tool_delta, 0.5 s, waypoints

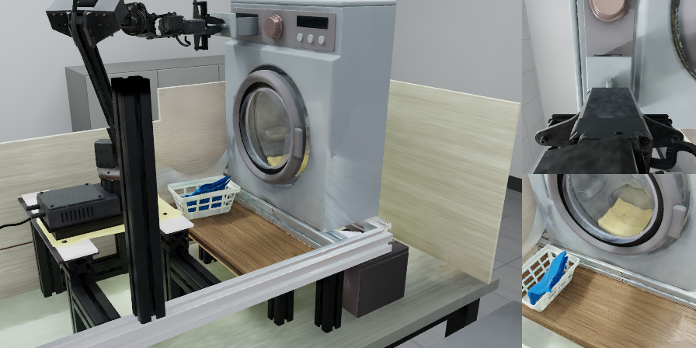R -92 72 1155, 84 1 55, -1 100 0, 7. Camera 497, 0 33 94, 100 0 0

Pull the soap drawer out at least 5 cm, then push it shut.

R500501499501500500493
